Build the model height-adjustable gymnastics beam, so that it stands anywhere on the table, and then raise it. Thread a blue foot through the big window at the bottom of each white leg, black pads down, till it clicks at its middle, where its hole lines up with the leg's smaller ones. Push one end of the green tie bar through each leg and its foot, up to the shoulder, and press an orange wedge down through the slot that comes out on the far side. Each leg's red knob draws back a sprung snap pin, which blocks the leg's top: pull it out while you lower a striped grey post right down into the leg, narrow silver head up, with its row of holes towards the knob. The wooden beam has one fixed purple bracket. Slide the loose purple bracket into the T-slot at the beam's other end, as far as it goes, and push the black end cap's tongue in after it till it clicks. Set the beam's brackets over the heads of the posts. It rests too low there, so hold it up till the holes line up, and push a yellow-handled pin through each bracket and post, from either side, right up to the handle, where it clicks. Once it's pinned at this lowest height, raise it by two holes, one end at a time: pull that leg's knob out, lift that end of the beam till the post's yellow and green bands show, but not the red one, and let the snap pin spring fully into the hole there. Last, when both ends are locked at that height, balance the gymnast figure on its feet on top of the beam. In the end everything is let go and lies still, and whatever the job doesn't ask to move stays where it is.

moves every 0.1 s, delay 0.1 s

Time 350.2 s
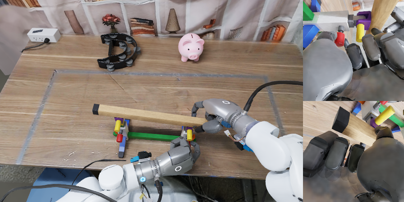C557 R531651326463593502490498400027e598626212 L527670315533543584586449492019e399634234

L499500494
L499500493
L500500494
L500500495
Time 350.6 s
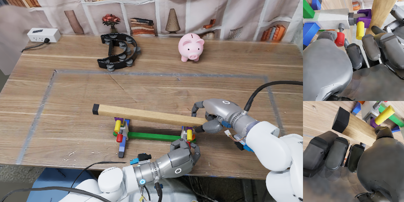C557 R531651326463593502490498400027e598626212 L527670313533543584586449493019e399634233

L500500497
hold
hold
hold
R500497500500500498490
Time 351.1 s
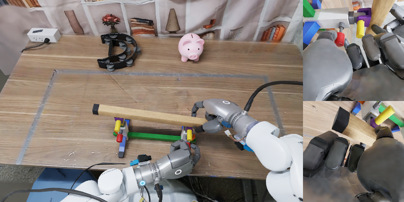C557 R531651326463593502490498400027e598626212 L527670312532543584586449493019e399634233

R500494500500500497490
R499492500500500497490
R498491501501500497490
R498490501501500496490
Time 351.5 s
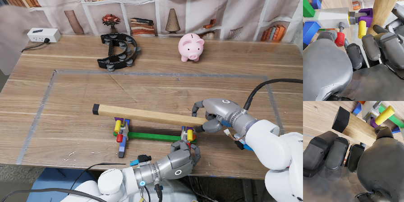C557 R531650325466594501490497401027e599626214 L527670312533543584586449492019e399634233

R499490501500500497490
R498490501501500497490
R498490502501500496490
R498490501501499497490
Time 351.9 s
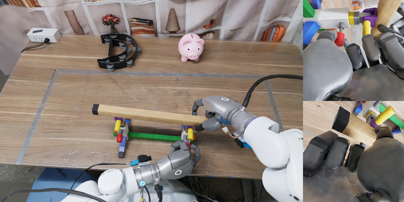C557 R531647325470595500489497401027e600625218 L527670312533543584586449492019e399634233

R498490501501499497490
R498490501500500497490
R498490502501500497490
R498490502501499497490e509489514
